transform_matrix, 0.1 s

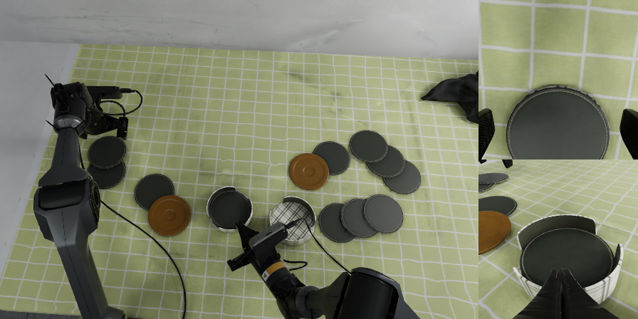R 255 44 45, 77 55 -32, 57 -82 -2, 0. L 491 419 41, 13 1 -99, 4 -100 0, 98. Camera 17 44 931, 43 1 -90, 5 -100 1
right matrix: 0.279 0.573 0.771 0.255 0.167 -0.819 0.548 0.044 0.946 -0.024 -0.324 0.045; gripper: 0.000
left matrix: 0.990 0.041 0.132 0.491 0.041 -0.999 0.006 0.419 0.132 -0.001 -0.991 0.041; gripper: 0.098

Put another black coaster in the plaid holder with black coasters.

right matrix: 0.342 0.589 0.732 0.243 0.248 -0.808 0.535 0.037 0.906 -0.001 -0.422 0.018
left matrix: 0.991 0.043 0.129 0.491 0.044 -0.999 -0.004 0.418 0.129 0.010 -0.992 0.039; gripper: 0.099
